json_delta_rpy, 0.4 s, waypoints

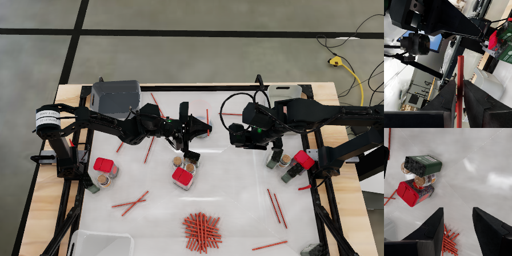R 24 -141 208, 0 45 -89, 5 -89 -45, 25. L 79 -34 224, -3 -100 0, -35 1 -94, 6. Camera -305 13 1049, 42 0 -91, 0 -100 -1

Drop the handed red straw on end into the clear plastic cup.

{"right": {"position": {"x": -95.3, "y": -75.2, "z": -60.5}, "rotation": {"roll": -15.1, "pitch": -1.6, "yaw": 4.7}, "grip": 0.32}, "left": {"position": {"x": 50.3, "y": 16.7, "z": -8.5}, "rotation": {"roll": -2.9, "pitch": 27.8, "yaw": -2.4}, "grip": 0.00}}
